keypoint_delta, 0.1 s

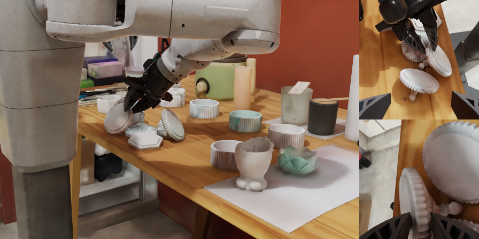R -126 315 1178, -65 70 30, 72 43 55, 18. L -161 160 1295, 21 87 -45, -90 -1 -43, 66. Camera 377, 0 27 96, 100 -1 0

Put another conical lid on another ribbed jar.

R500500500513508510487492490 L501499501505501501496500498
